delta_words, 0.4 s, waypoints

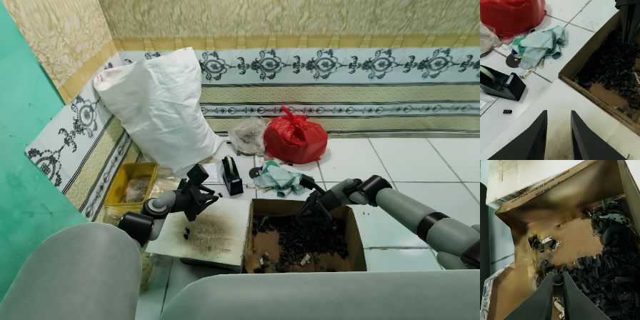R 180 665 399, -75 65 -13, 23 44 87, 9. L -86 562 409, 71 51 49, 54 5 -84, 20. Base. Camera 818, -1 71 70, 100 1 0

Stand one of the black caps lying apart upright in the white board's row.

R left 35 up 26 away 22 tipnear 13 cw 14 tipleft 15 close 6 L right 23 up 4 away 8 tipaway 6 ccw 3 tipright 8 open 1 B500500500
